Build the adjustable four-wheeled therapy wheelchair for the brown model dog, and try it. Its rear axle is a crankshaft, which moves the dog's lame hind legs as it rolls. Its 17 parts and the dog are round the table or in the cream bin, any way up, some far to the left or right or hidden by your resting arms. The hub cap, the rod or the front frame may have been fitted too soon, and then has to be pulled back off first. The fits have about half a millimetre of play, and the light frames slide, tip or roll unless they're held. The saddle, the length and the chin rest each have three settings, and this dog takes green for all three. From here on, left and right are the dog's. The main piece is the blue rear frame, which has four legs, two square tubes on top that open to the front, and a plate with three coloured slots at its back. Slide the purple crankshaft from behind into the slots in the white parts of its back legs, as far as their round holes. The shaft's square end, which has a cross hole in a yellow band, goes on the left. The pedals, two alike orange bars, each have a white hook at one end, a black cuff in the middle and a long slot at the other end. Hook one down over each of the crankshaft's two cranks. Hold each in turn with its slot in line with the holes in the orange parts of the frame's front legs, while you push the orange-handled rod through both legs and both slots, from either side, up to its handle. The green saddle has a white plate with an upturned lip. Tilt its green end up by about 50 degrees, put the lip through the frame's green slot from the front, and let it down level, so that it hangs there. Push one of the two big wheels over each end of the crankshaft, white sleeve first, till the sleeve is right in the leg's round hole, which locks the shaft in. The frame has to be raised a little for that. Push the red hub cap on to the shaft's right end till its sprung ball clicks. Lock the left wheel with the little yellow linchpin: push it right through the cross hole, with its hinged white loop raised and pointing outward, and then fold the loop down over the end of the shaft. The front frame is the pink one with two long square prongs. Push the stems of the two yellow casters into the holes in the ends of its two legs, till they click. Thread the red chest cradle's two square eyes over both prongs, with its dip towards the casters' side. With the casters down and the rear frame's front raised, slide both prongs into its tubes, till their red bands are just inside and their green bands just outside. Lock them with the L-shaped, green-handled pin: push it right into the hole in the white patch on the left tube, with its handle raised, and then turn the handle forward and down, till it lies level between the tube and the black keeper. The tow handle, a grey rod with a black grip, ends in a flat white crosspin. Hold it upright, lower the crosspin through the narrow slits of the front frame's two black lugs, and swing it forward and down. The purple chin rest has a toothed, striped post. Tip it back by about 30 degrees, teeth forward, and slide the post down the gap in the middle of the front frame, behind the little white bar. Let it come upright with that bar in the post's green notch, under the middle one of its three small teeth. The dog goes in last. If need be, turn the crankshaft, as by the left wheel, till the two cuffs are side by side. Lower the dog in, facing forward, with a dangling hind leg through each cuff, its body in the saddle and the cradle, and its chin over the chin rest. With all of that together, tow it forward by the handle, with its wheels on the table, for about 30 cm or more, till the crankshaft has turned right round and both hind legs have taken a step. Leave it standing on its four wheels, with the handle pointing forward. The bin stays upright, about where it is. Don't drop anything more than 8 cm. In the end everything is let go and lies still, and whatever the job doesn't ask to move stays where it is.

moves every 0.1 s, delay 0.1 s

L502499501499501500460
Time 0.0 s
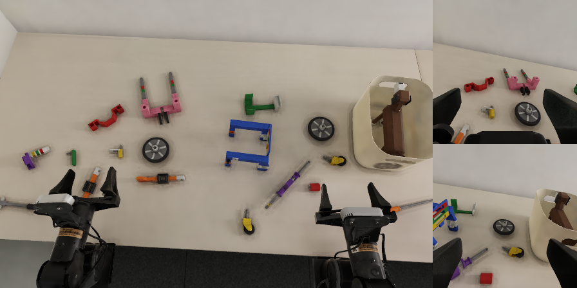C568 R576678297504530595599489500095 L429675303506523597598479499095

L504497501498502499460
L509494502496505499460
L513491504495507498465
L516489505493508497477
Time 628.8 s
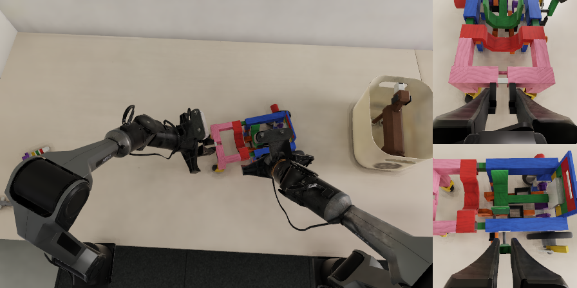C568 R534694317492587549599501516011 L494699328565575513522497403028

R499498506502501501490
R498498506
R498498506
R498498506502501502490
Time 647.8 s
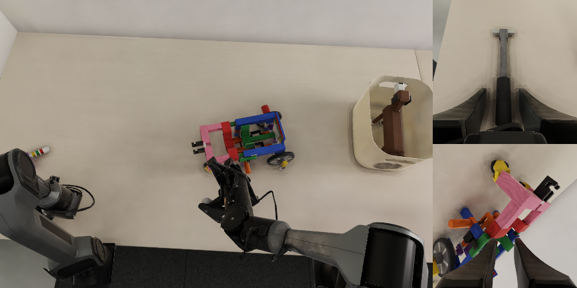C568 R512689317499563578434441546019 L377719292431572510511497599036

L501501500501500499463
L501501500500500499463
L501500500500500500478
L501500499500500500485
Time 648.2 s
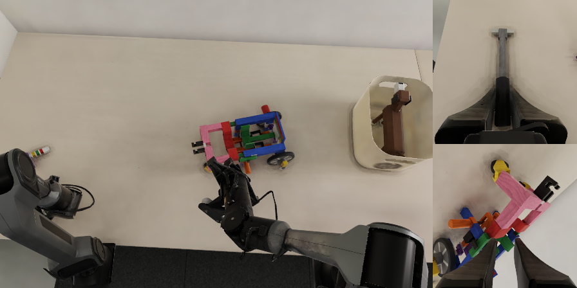C568 R512689317499563578434441546019 L377719292431572510511496599015

L500500499500500500485
L500500499500500500485
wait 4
R509500503498504502500 L500498499
R517500506496509504500 L500495499
R535500510492519509500 L500489500
R548497512490527514500 L499484500
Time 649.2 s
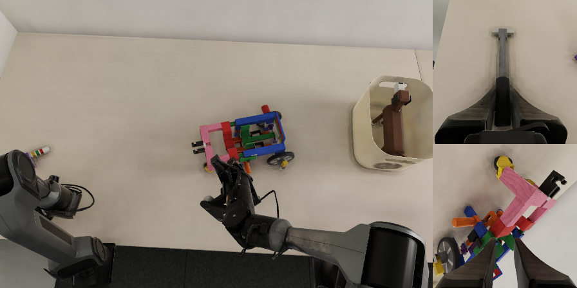C568 R517691318504566575440442554019 L377718292432572511512496599015

R555497510488532518500 L502476504504500500490
R555497506488534521500 L505471511509500499490
R551497501489534523500 L514464525521501496490
R547496498490534524500 L522460536530503493490
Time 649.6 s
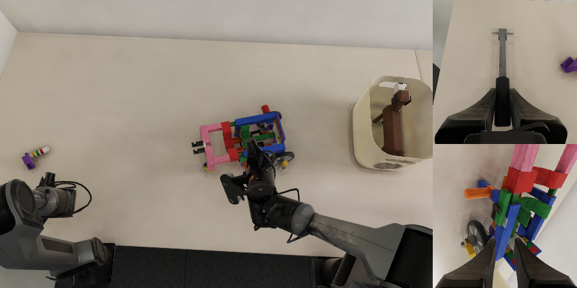C568 R536691320516577562478441578019 L379709295433572518512487598015

R542495496491533526500 L534464547534505486490
R539494495492533527500 L542470553533507481490
R533492494495532528500 L550478555529507475490
R529490494496532528500 L555482554526508471490
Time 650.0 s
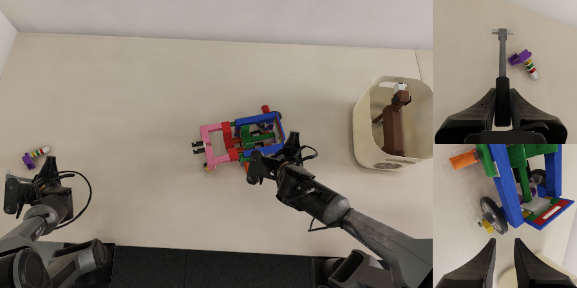C568 R551690317516586548526450582019 L392700310448572547511451587015

R525487495499532529500 L559483550522509469490
R522485496500531530500 L562481547519509468490
R519482497503531530500 L565479543515510468490
R517479499505530530500 L568477539512511467490
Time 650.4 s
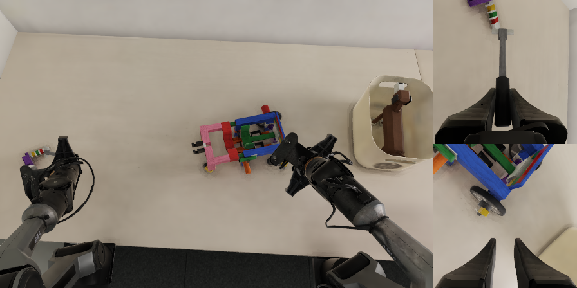C568 R559688313505591542569466565019 L411695324480573565497433574015

R517476501508530530500 L570475532509511466490
R517473503510530529500 L572474527506512465490
R515472504511527526500 L574472520502513465490
R513473505511524523500 L575471514500514466490
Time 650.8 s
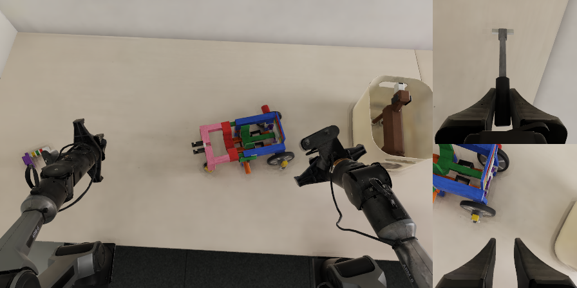C568 R564682312493587549593488534019 L432687332515569571479432571015

R510478505510517517500 L574468507497515466490
R508482505508513513500 L573467501495516467490
R505487504506507507500 L572463493493517467490
R503491503505503503500 L570460488491518468490
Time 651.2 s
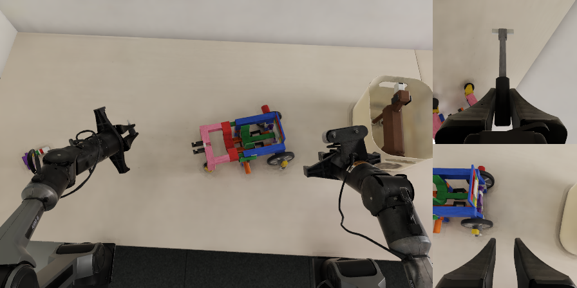C568 R566677313489582556599502517019 L454677332550561561469447579015

R501493503504501501500 L566458481488518469490
R501494503504501500500 L563457476486519471490
R501494503503501500500 L554462473486519475490
R501494503503501500500 L546466471486518478490
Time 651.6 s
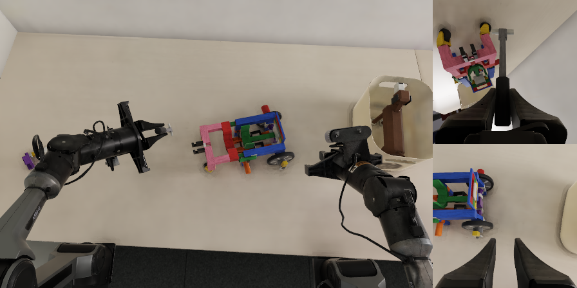C568 R566677313489581557599502516019 L473665325577549540472470591015

R501495503 L529484481491512485490
R500496502 L517499490496507491490
R500497502 L508506498499503495490
R500498501 L504508499501501497490
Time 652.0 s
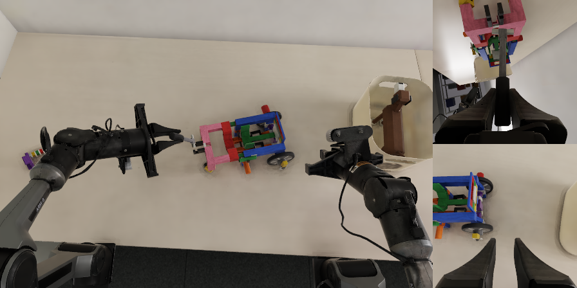C568 R566676314489580559599502515019 L479663321586543528478481596015

L503504499
L503500499
L502498500
L502498500
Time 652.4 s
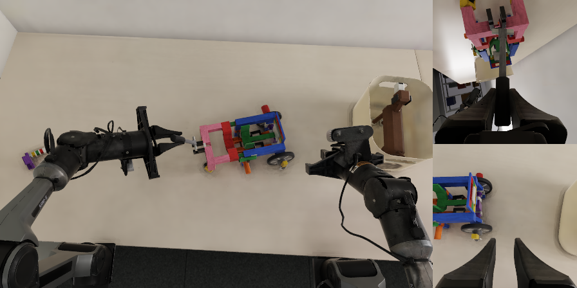C568 R566676314489580559599502515019 L479665321586542528478481596015

L502499500
L502499500
L502499499
L501499499
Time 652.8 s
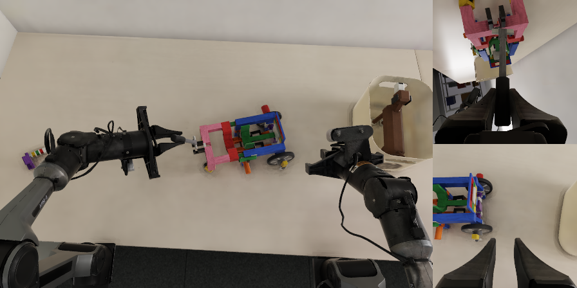C568 R566676314489580559599502515019 L479665321586541528478480596015

hold
hold
hold
R497504499499496497500
R494508499497492493500
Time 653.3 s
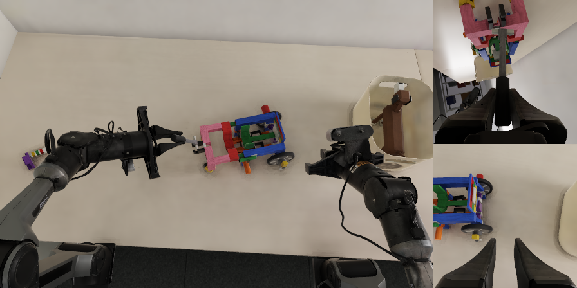C568 R566676314489580559599502516019 L480665321587541528478480596015

R489517498494484485500
R486524498491477479500
R484528498490473474500
R484529497490471471500
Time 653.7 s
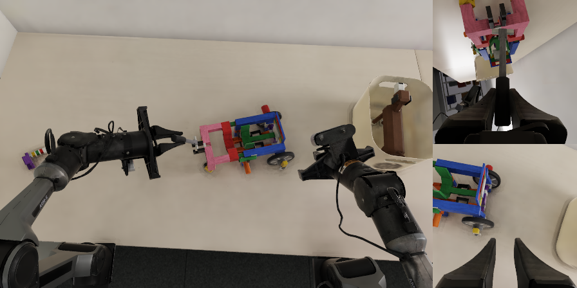C568 R562680314492585553591485538019 L480665321587541528478480596015

R483528497491470469500
R483524498493470469500
R482520500496470469500
R482518501497470469500
